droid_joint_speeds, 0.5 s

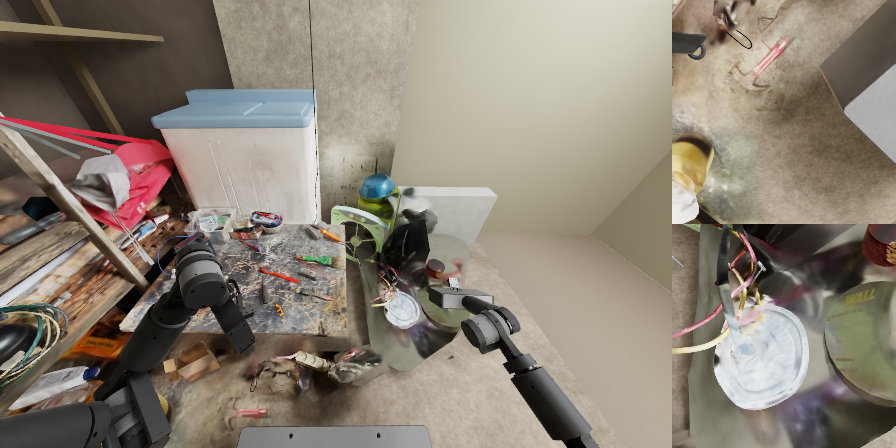R joints 112 -90 74 77 -9 -52 -157, 628 -392 73, 75 1 -66, -3 -100 -4, 86. L joints -114 -97 134 -112 -15 133 -8, 420 248 163, 1 0 -100, -72 -69 -1, 86. Torso joints 308. Base. Head 0 37. Camera 147 -1 754, 79 -1 -62, -1 -100 0

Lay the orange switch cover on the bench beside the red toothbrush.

[0.00, 0.00, 0.00, 0.00, 0.00, 0.00, 0.00, 0.00, 0.00, 0.00, 0.00, 0.00, 0.00, 0.00, 0.00, 0.00, 0.000, 0.049, 0.000, -0.043, 0.00, 0.00]
